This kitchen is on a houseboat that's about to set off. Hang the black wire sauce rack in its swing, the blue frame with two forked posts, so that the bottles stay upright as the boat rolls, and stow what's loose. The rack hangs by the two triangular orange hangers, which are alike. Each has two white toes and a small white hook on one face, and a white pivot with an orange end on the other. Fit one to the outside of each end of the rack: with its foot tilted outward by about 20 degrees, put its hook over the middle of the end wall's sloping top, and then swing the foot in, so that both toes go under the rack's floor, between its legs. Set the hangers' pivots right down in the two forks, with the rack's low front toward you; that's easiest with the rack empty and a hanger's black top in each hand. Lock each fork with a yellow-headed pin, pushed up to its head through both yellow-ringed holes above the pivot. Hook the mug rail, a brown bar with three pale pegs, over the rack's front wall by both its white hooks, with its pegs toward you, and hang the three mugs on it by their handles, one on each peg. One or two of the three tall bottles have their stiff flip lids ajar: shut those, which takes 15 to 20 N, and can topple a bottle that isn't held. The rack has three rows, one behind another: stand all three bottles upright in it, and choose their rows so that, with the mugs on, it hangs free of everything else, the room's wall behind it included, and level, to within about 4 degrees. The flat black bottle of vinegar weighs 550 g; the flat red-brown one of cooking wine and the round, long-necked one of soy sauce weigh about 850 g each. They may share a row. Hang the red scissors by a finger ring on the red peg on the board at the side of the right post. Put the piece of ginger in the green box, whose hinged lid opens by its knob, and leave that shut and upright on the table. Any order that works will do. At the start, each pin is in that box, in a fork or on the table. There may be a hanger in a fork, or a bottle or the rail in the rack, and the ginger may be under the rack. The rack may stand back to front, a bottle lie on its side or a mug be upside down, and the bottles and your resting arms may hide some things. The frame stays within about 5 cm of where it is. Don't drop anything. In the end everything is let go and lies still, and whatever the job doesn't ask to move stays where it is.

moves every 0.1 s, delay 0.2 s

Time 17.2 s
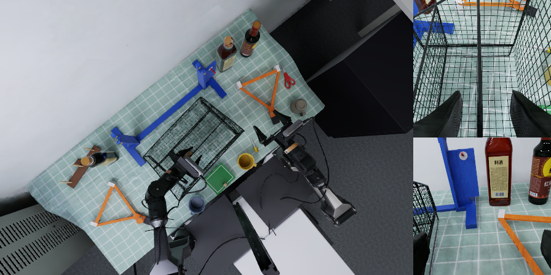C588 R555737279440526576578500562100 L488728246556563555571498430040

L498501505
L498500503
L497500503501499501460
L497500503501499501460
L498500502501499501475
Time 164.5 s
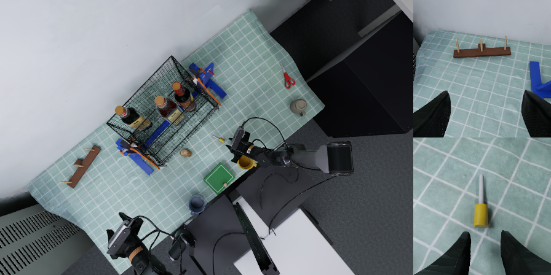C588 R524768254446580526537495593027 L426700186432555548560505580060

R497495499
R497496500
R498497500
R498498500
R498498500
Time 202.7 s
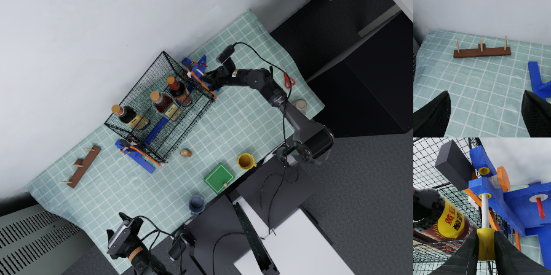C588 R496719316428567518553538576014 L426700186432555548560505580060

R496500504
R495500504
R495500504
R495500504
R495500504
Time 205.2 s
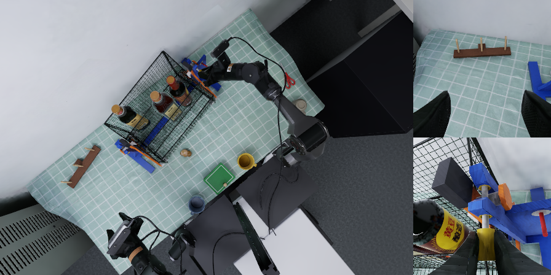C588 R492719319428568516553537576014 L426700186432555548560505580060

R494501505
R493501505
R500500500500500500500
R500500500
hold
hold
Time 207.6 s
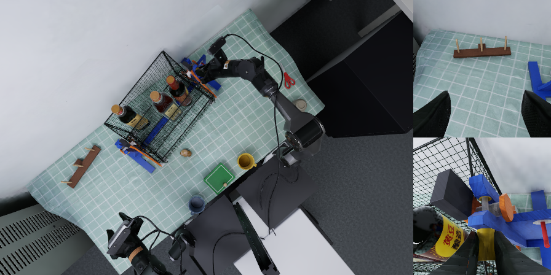C588 R490719321429569515552537577014 L426700186432555548560505580060

R494500505
R494500506
R493500506
R493500506
R493500506
R493500506501502502500
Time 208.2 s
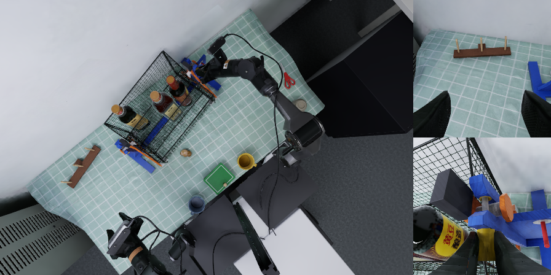C588 R490719321429569515552537577014 L426700186432555548560505580060

R493500506501502502500
R493500506501502502500
R493500506501502502500
R500500500500500500500
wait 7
R499500501500500500514
R499500500500500500511
R500500500500500500506
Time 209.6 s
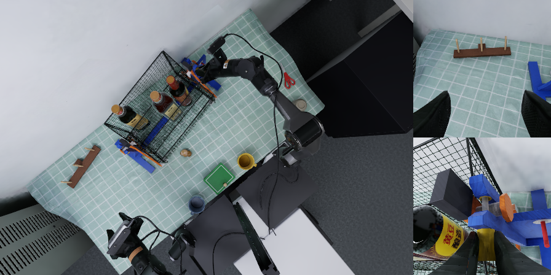C588 R490719321429569514552537577017 L426700186432555548560505580060

R503501501
R505499502
R505496503
R508489503
R512482503
R520475501
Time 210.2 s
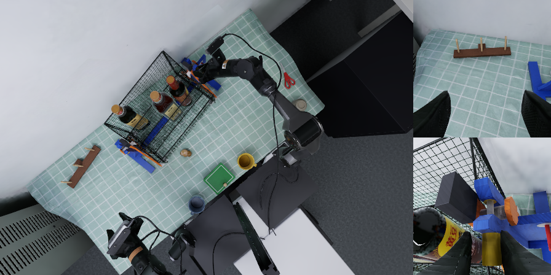C588 R489718321429569514552537577025 L426700186432555548560505580060

R525470497500500497500
R529472503503505493533
R530475510505509490533
R535497528508515487520 L499502504500501500500
R538517542510520486500 L498504507500502500500
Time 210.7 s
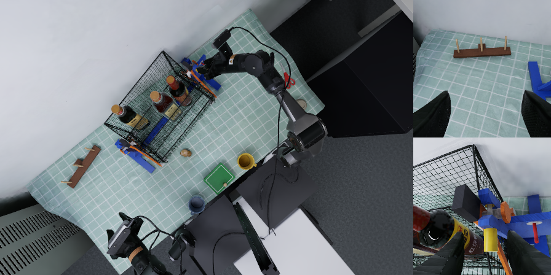C588 R494708322430570517554535577046 L426700186432555548560505580060

R543533553513521485500 L494515521502505499500
R547540560515522486500 L491527534502508498500
R551543561519519485500 L491544547502511496500
R552544560521517484500 L494553554503513495500
R549546553525510484500 L500559553503512495500
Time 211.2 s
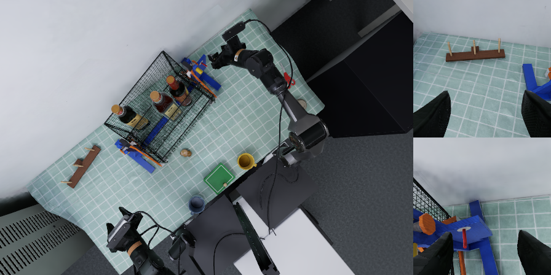C588 R508717340451575543576512564057 L424705192434554553564504576060

R544547547527503484500 L505561551503512495500
R527552525525490488500 L513564544503510496500
R511555506521480491500 L518566538502510496500
R495556479513471496500 L525569528501509497500
R486555461506467499500 L529569521500509498500
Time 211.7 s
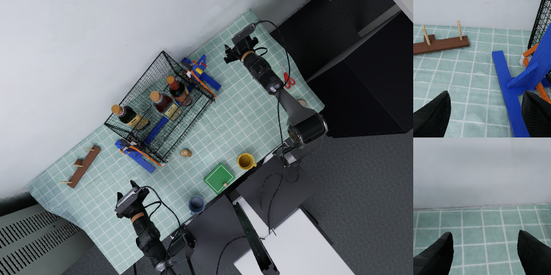C588 R524739357467564569578477558057 L425730212449558564577497564060

R482551443497467503500 L534566509499509500500
R482549434491468504500 L536563500498508501500
R487542430487472505500 L529547494498506502500
R491538429484474505500 L520532491498504503500
R496528441486480504500 L510516494499502502500
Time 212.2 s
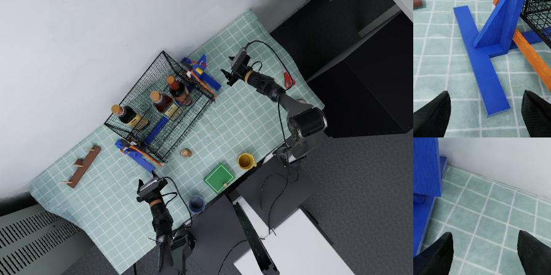C588 R519760339439561551547476585057 L438757217459560568585497553060

R499520454488486503500 L504508496
R502511473493493502500 L501505497
R503507486496497500500 L501505497
R504505494 L501505497
R505505497 L502505497
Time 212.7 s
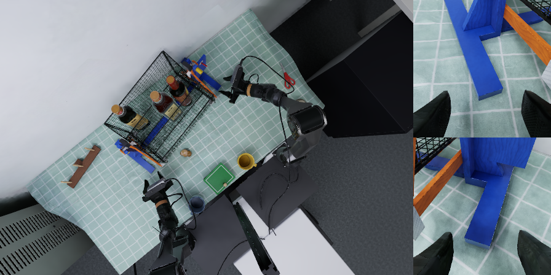C588 R517767319426562527528492596057 L441762216459559570586499551060

R505505497 L501504497
R505505497 L501503498
R504504497
R503503498
R501502499
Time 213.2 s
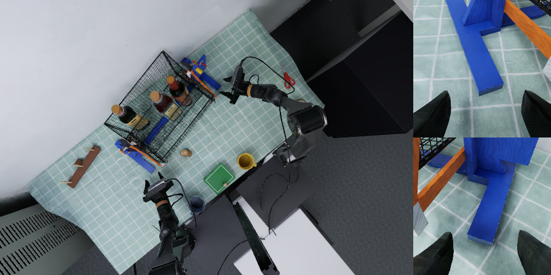C588 R518767318427563525527492596057 L441763215460560569586499551060

hold
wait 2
R496504502 L497502505500501500500
R492508504 L494505510
R485513507 L490509519501502501500
R478515511 L486510526502502501500
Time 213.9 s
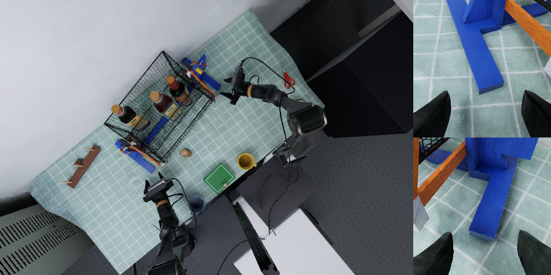C588 R518770318427564524527494596057 L441765215460562568586500550060

R477512511 L486510526503502501500
R480510510 L487509523
R487505508 L491505516
R492501506 L494501511
R496499505 L496498507
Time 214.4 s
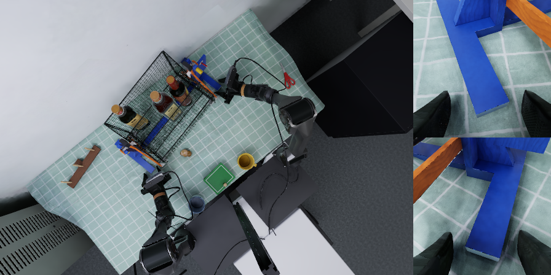C588 R511776320427564524527495596057 L437770222461561569588501548060

R497498504 L496497506
R497498504502500500460 L497496505502499500460
R497498504501500500460 L497496505502499500460
R498498503501500500460 L498497503501499500460
R498498503501500500463 L498498503501500500463
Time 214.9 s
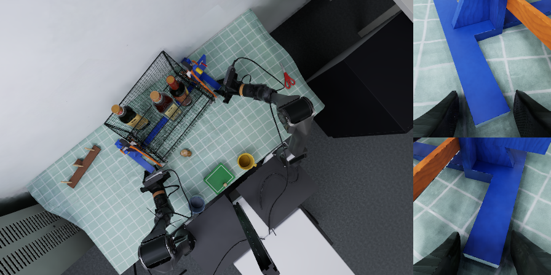C588 R511776320427564524527495596041 L437771223461561569588501548042

R498498503501500500463 L498498503501500500463
R498498503501500500463 L498498503501500500463
R498498503 L498498503
R498498503 L498498503
R498498503 L498498503
R498498503 L498498503
R498498502 L498498503
R498498502 L497498503
R501499499501502500490 L494498504501501500490
R503498496501504500490 L491497506501503500490
R505499493501505500490 L488497508501504500490
R508499490501506500490 L487497509501506500490
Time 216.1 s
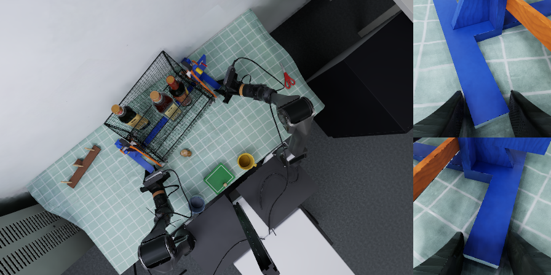C588 R511776320427564525529495596038 L436771224462560570588501548037

R510499488501506500490 L486497510501507500490
R511500486501505499490 L486497512501507500490
R511500486501505499490 L487497513501508500490
R512499485501505499490 L487497514501508501490
R512500485501505499490 L487497514501508501490
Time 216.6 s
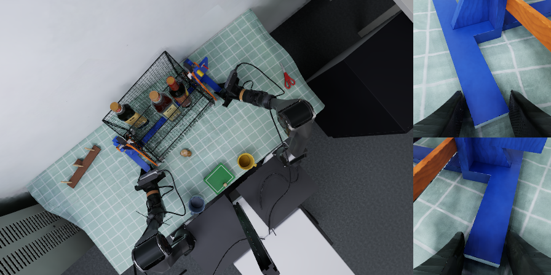C588 R512776317429563531537496593037 L431771225467561572591500542037

R500500500500500500490 L500500500500500500490
R500500500500500500490 L500500500500500500490
L502500499
L502500499
L502500499
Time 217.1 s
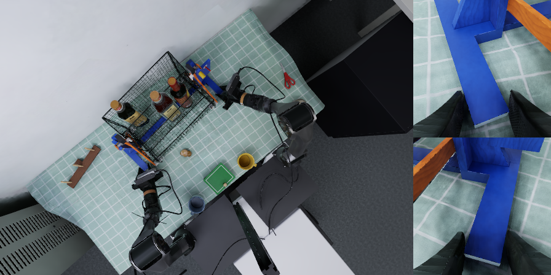C588 R513776315430563535542497591036 L429770226469560573592499540037

R501501499500499499522 L502500498500500500521
R501501499500499499522 L502500498500500500521
R501500499500499499519 L502500498500500500518
L502500498
R506493498 L503494494
R511487496 L505489490
